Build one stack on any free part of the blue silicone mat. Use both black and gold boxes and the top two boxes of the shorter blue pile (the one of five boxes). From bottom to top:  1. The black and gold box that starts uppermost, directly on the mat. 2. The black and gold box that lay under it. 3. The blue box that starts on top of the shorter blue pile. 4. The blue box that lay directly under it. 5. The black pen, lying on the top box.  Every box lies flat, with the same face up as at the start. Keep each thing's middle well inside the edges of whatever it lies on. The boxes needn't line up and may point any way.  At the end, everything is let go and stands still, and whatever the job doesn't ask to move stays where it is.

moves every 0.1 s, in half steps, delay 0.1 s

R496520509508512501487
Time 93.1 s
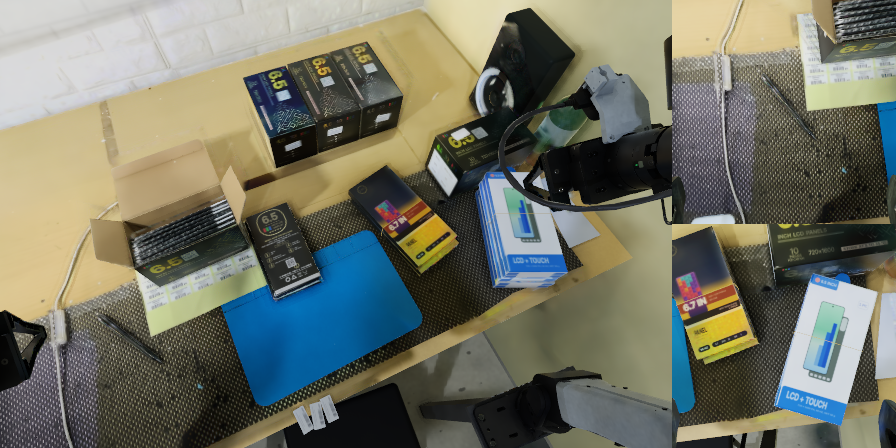C564 R572603319488588546596499529098 L407605263486589543594498534098

R493540516516524503487
R480574520528542506469
R473580527542558508475
R466596527550564511460
R466602531553570515473
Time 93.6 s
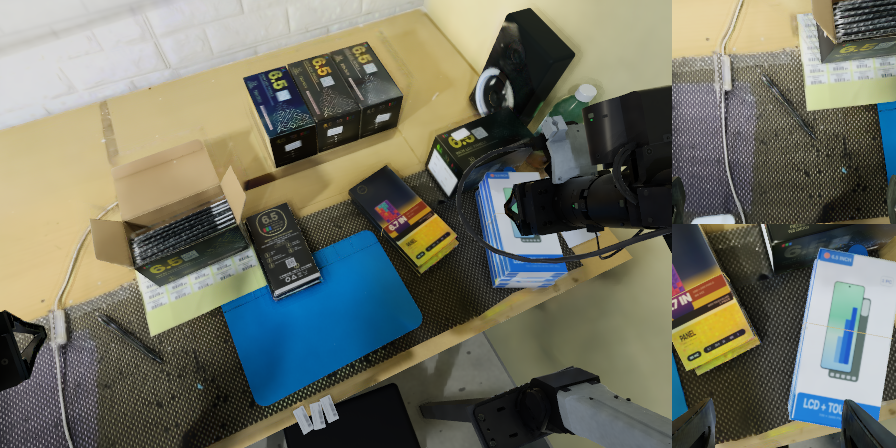C564 R567623316495587549599497516056 L407605263486589543594498534098

R462608531550566516462
R457608531547562517475
R462594536541550516475
R467588540534538513488
R483566538523526508500
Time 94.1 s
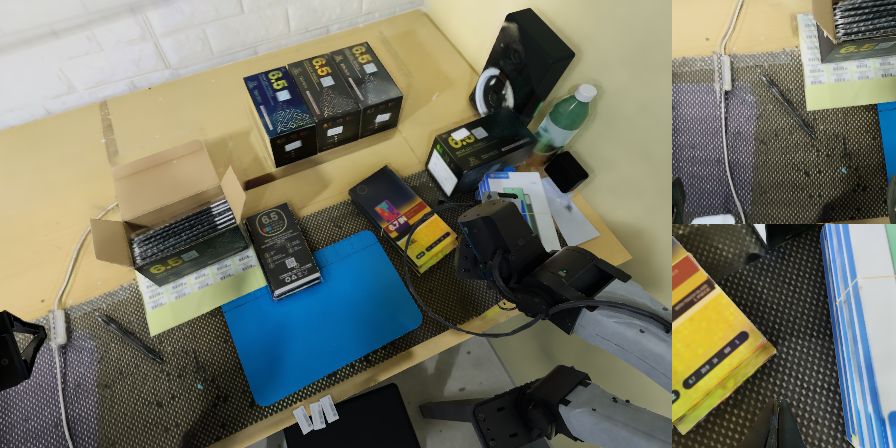C564 R559654314509580560599496490001 L407605263486589543594498534098

R490550533514516502500
R495518526514510502500
R497500521513508501500
R501492513511506500500
R502492510509506500500
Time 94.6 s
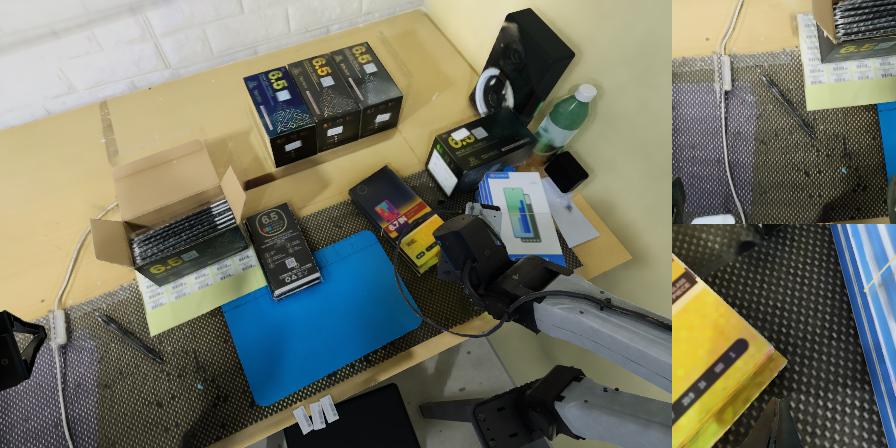C564 R557663318512577562599498483000 L407605263486589543594498534098

R504494506507504499500
R505496504505504498500
R505496504
R504498502
hold
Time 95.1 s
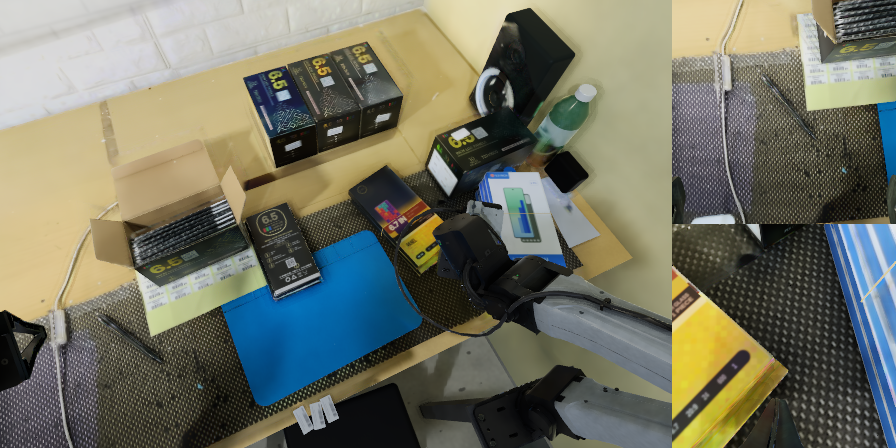C564 R557662319513576564598499481000 L407605263486589543594498534098

hold
hold
hold
R496516498489500504500
R493530497480500506500
R490542498482500507500
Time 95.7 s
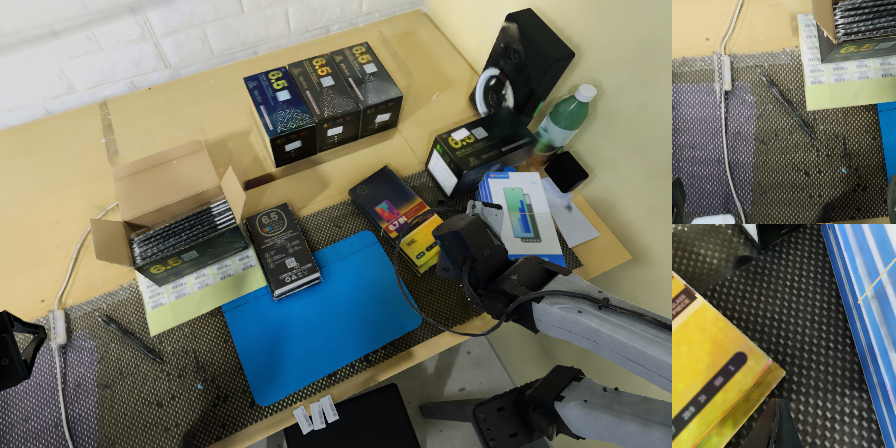C564 R557664318514577562598497481000 L407605263486589543594498534098

R486544502487498510500
R489536506495500511500
R493538506498500510500
R498536499495500506500
R501532498495500506500
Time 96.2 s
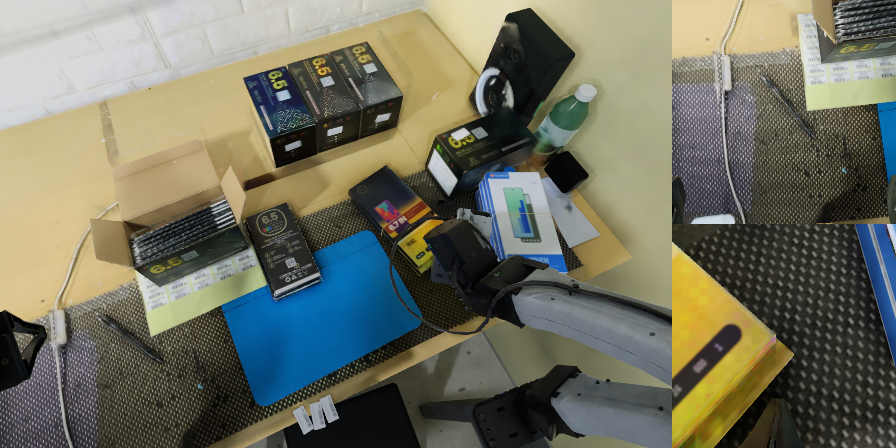C564 R556672318514580558598496482000 L407605263486589543594498534098

R500518500496500505500
R499510502498500505500
R497504503498500505500
R499504502498500505500
R500506500496500505500
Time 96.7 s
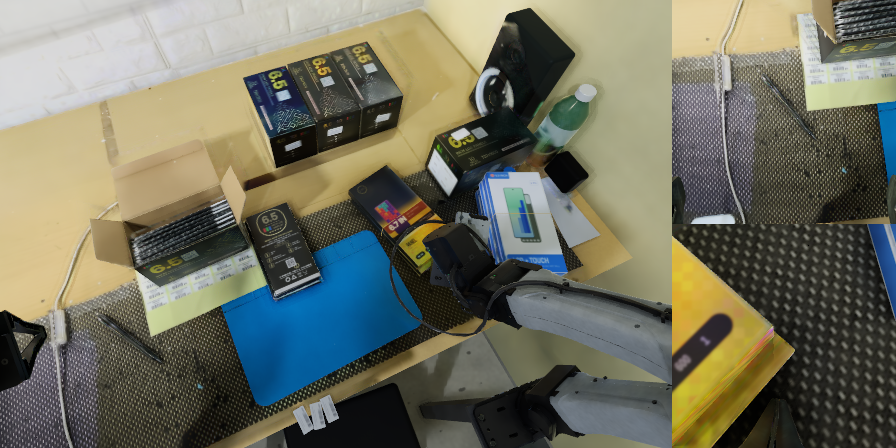C564 R556675318513580558598497482000 L407605263486589543594498534098

R500506500496500505500
R501506498
R499504497
hold
R499502497
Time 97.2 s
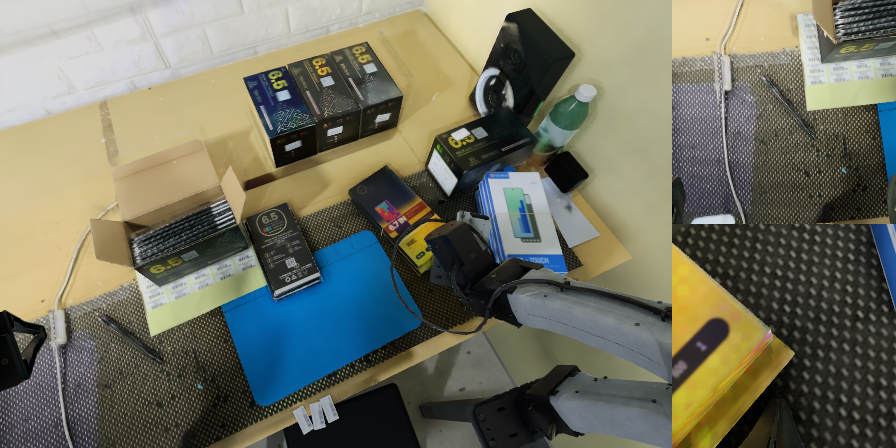C564 R556675318512581557598498481000 L407605263486589543594498534098

R499502497
R499502497
R500502496
R492496507501498503500
R484488521505496504500
R474482539507488503500
R462476555509482504500
R459476576508472501500 L515506520504504502500
R457476590508464501500 L529514537508508501500
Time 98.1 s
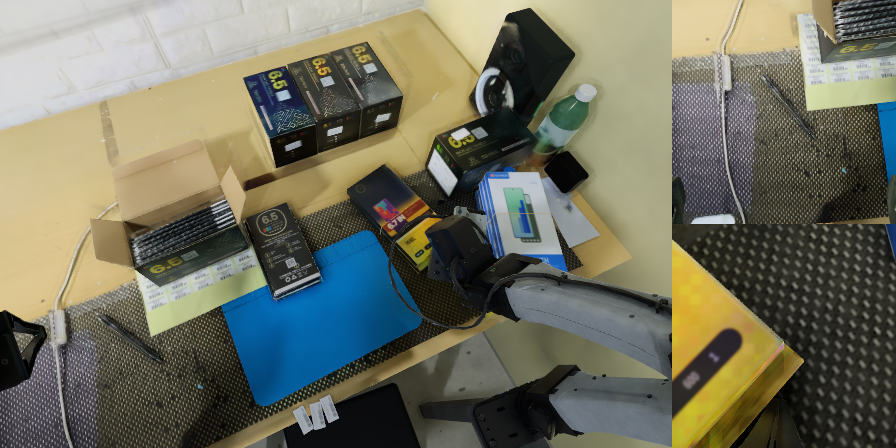C564 R554675322508582557599500487000 L407605263486589543594498534098

R457476597510458502500 L556524567513516501495
R454476598511454500500 L572526585519518502495
R439478587511450500500 L583522594523522504494
R426478578508448501500 L586522596525522502500
R415478567508450501500 L586520597525522502495
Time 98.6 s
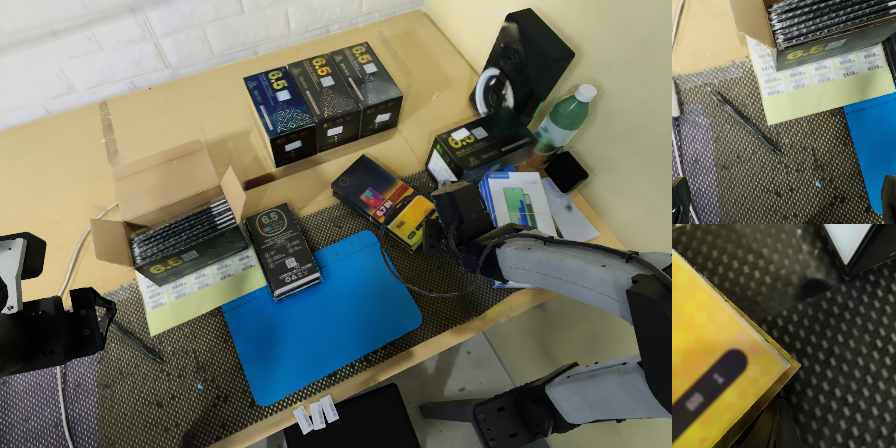C564 R550675335497582557600499506000 L422614275495589546598496518092

R413480562507454503500 L585524599525522502500
R420484552505464502500 L586528602524524500495
R427486546505472502500 L587536605521524498500
R438486536505480502500 L591536604521524498494
R444486527504484502500 L595534606521526498500
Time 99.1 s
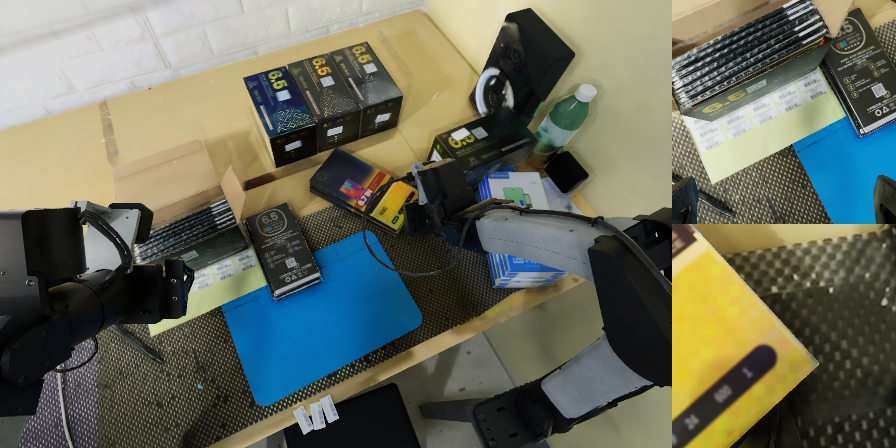C564 R539675345485582555597500526000 L441622291505585553600495497085

R458488516504488500500 L597534602521526498494
R472490509503492499500 L595534602521528498500
R492482488497494497500 L597534601521528498495
R507474470492492494500 L600532600521530498500
R496434470486472498500 L604526601523534497495
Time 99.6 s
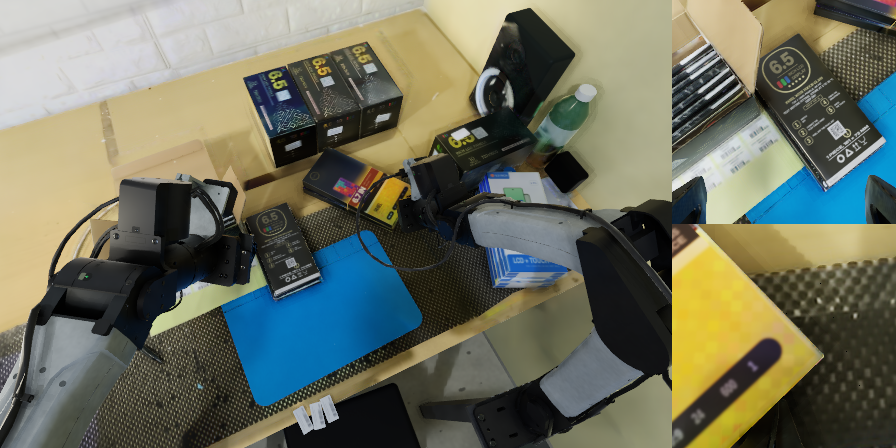C564 R537675346483582554596500529000 L460635307515583554598495480076

R484390477484454502500 L606514606526536496500
R454368519487426514500 L610508606527538494494
R432364553491406525500 L613510605525540494500
R429406560488394527500 L617516601523540493494
R430462548479390523500 L617520596522540495500
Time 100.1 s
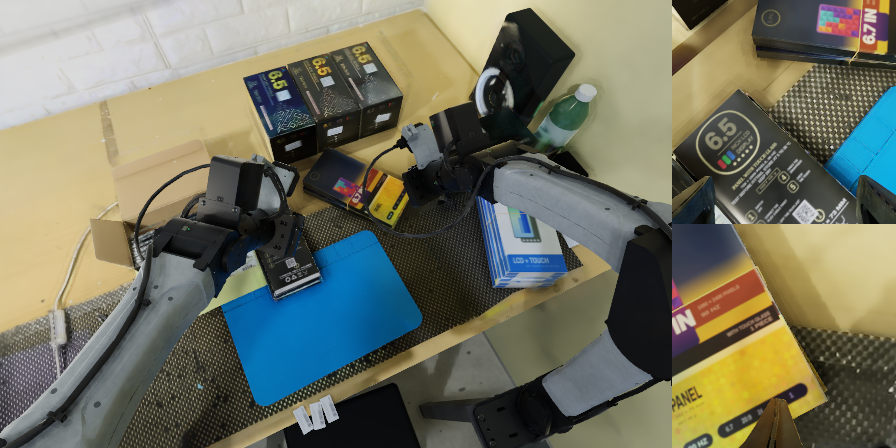C564 R531655353462583541581508558000 L478645324525580555592498462068

R438502536477400518500 L609524588520538494500
R443502534481412518500 L603526583520536494500
R455506522489438515500 L574530559516526494500
R470516513495460511500 L551534538511520494500
R484516486493478506500 L533516519509514495500
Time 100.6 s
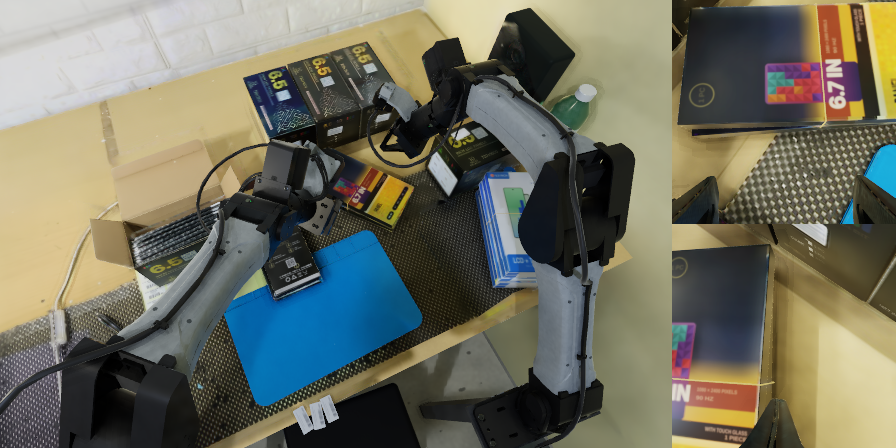C564 R521656370441580512543519588000 L493656338534577554585499448066

R490506487494486504500 L528498515510512493500
R491494490496492505500 L525490513510510493500
R492488494498494504500 L526490511510510493500
R494492495498496504500 L525492509507510494500
R494492495 L524494506507510494500
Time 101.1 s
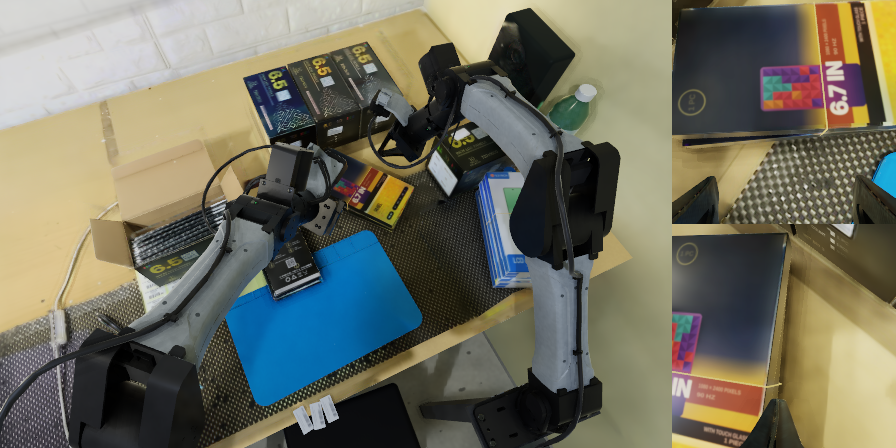C564 R520658369440579506537521590000 L494657339535576555585500447066

R495494498 L520496505504510495500
R496496498 L514498504503506497500
L507500503
R499502497 L503498503
L501494503
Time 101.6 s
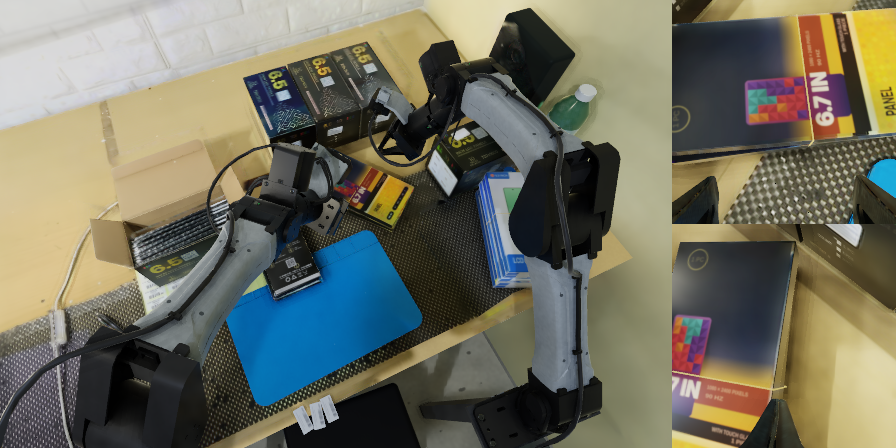C564 R520657368438579505536522591000 L497657340539574555582499443066

L501494503
L499496502
hold
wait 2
R504516500502490501500 L517512501500490500500
R509530500502480501500 L537526501503482499500
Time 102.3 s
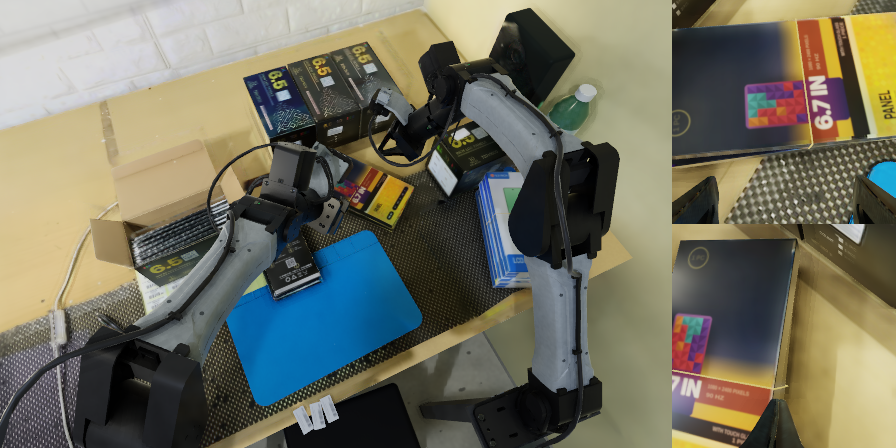C564 R520657368438579505535522591000 L497657340539573555582499443066

R507546499502482501500 L533544504503482499500
R506554496502488501500 L517560506500482500500
R505548489500494500500 L489572504497484503500
R501550487498496499500 L472576503493484506500
R500532496 L469558501494484504500
